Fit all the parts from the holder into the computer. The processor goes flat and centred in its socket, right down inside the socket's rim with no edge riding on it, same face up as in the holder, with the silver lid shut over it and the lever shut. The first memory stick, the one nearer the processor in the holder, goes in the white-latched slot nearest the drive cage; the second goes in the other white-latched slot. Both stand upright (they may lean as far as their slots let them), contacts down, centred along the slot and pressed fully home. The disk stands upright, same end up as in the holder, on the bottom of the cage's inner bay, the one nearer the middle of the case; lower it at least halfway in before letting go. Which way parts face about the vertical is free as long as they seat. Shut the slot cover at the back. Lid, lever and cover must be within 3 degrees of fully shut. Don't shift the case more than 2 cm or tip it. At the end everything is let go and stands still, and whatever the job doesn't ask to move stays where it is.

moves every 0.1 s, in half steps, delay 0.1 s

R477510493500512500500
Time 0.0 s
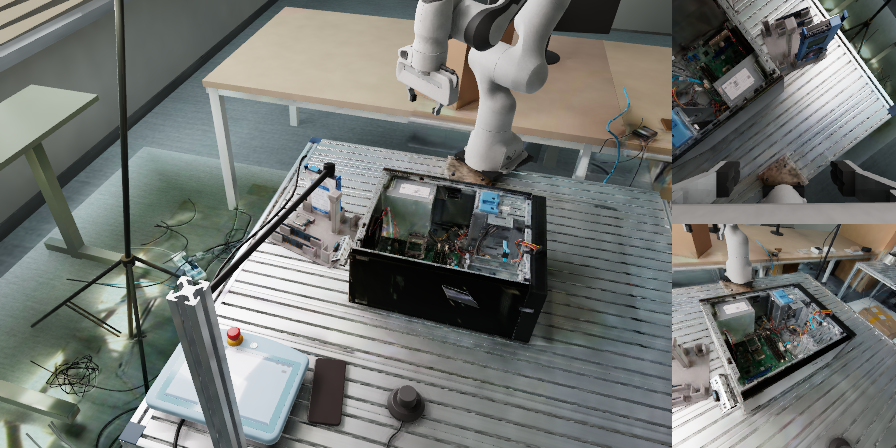C540 R559665569501600502441499580079e652581637

R455518488500522500500
R429530481500534500496
R411540475502542499500
R418542473502538496500
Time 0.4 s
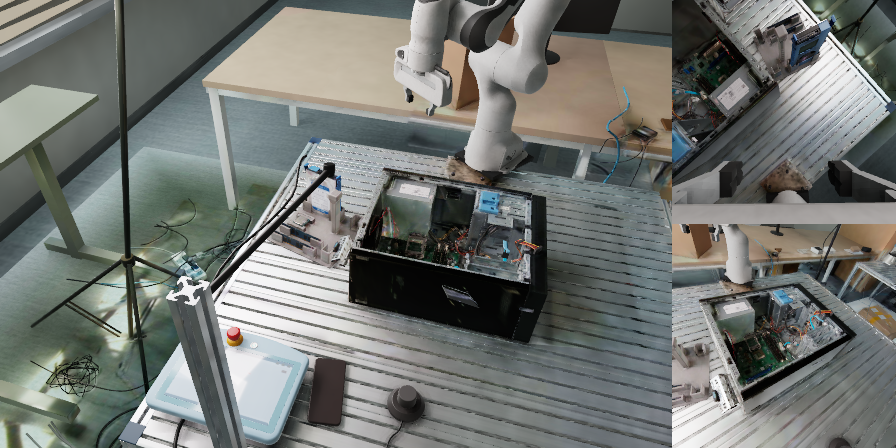C540 R555666568499600500449499586073e649580634

R415546470504538495500
R412546468502540496500
R424538469502536496500
R420540470502538496496
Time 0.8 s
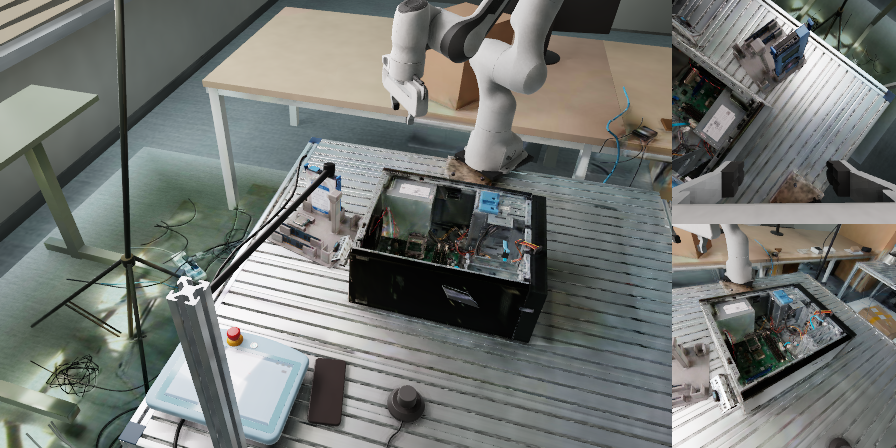C540 R542671565500600501468499595072e637575624

R416542467501542497500
R425538471501536497500
R422540469501538497500
R416544467501540497500
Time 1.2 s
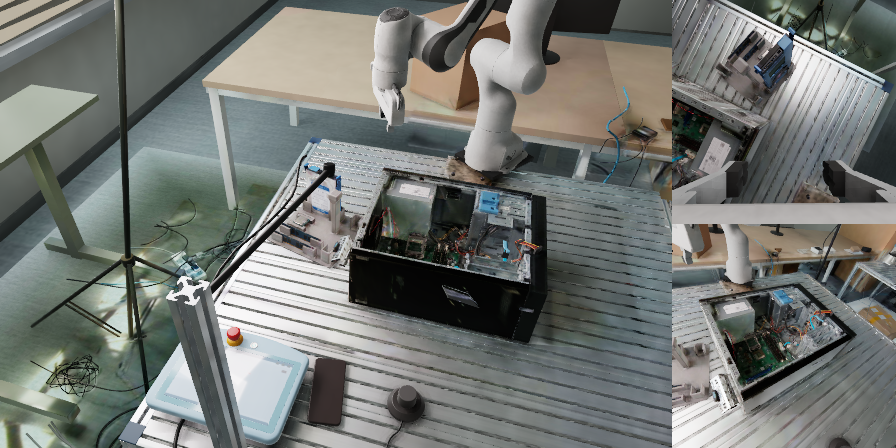C540 R532675562500600501486499599065e625574617

R424538469499536498500
R420542470499538498500
R416544467499540498500
R425540471499536498500
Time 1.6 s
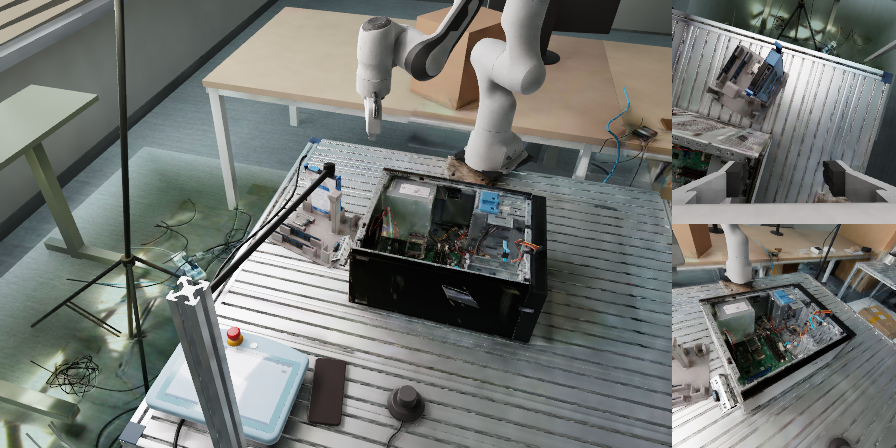C540 R521679559500600501505499600065e615575611

R420542470499538498496
R414544468499540498500
R425540471499536498500
R421542471499536498500
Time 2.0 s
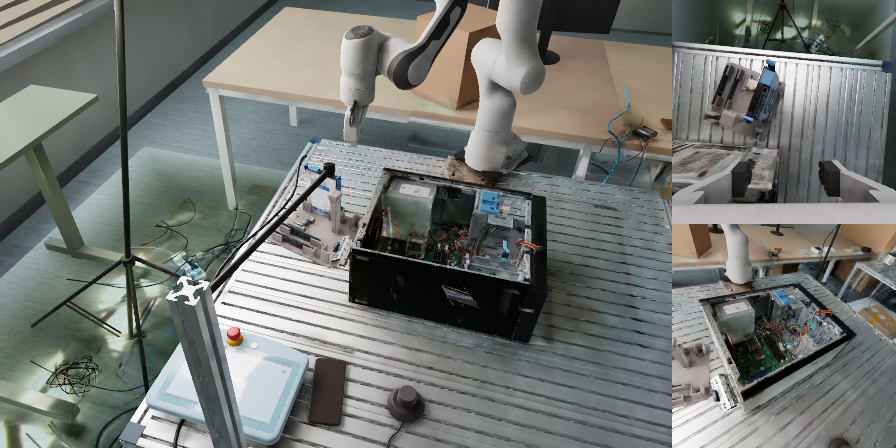C540 R512683556500600501521499598058e606577607

R421542471499536498500
R423540475499536498500
R441532480499526498500
R447530483499522498496
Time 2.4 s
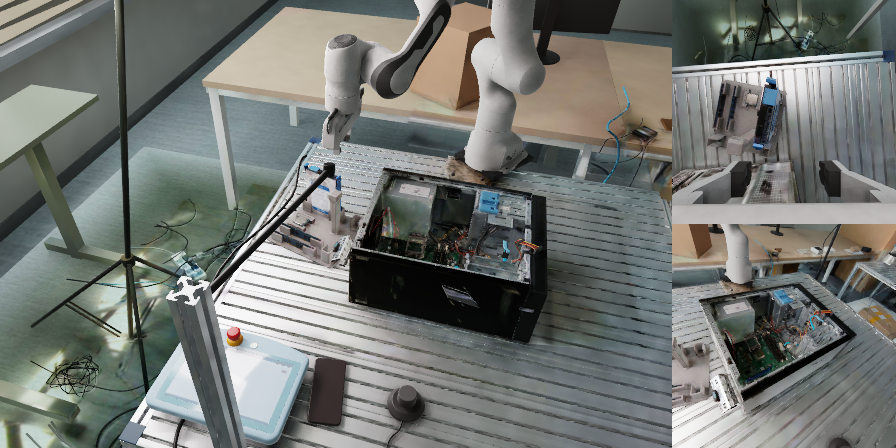C540 R502688553500600501538499593059e596581602

R456526485499520498500
R459524488499520498500
R464522487499518498505
R468520490499516498500
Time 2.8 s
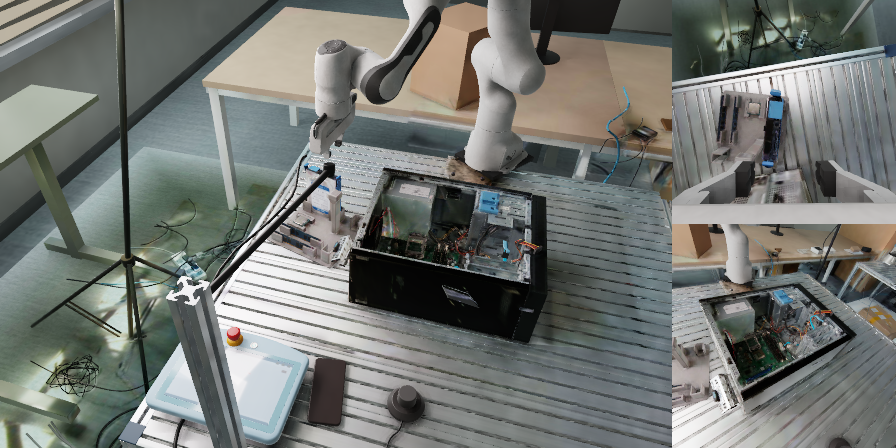C540 R497690551500600501545500589053e591584600

R472520489499516498500
R475520490499514498500
R475520490499514498500
R475518490499514498500
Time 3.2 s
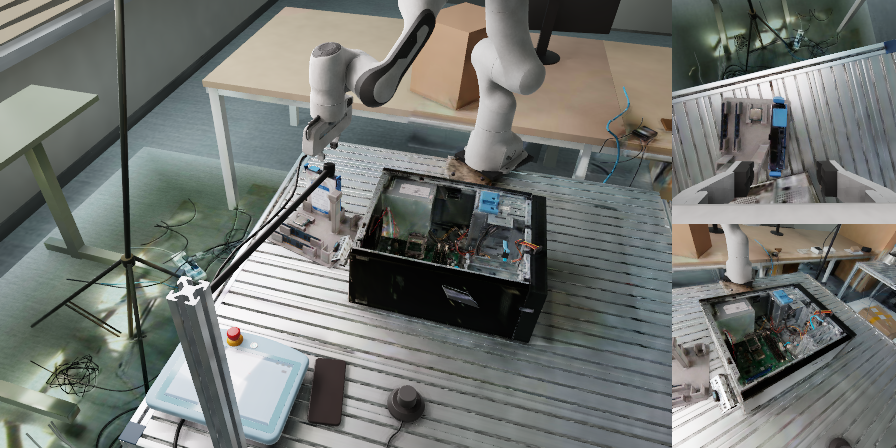C540 R494691550500600501550500587054e589585598

R480516491499510498500
R486514492499508498500
R491514494501506497500
R494512494501506497500
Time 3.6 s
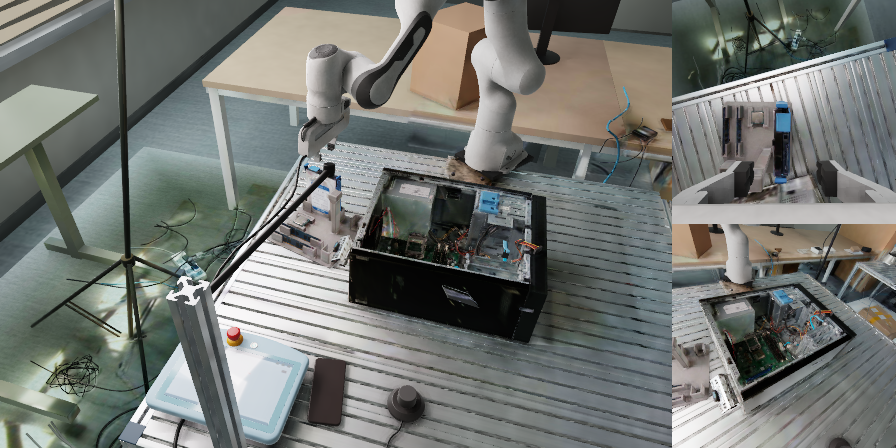C540 R492692550499600501552500585054e587586598

R494512494
R494512494
R497510495
R497508495
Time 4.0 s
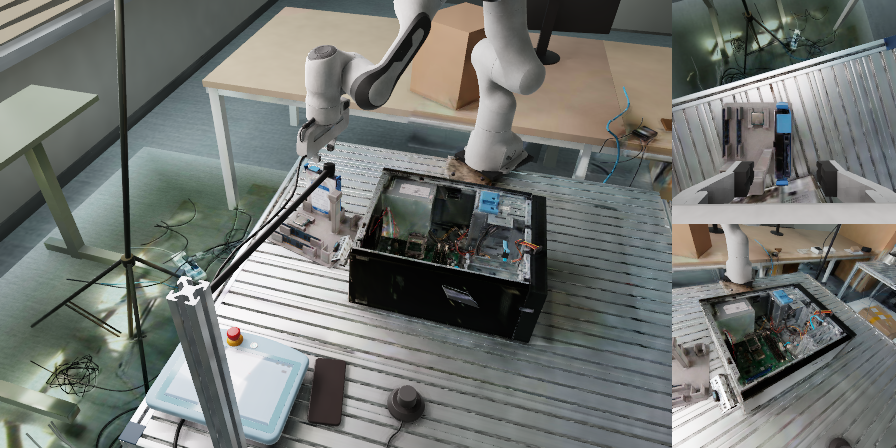C540 R491693550500600501553500584054e586587597

R500504496
hold
R503496498
R503496501
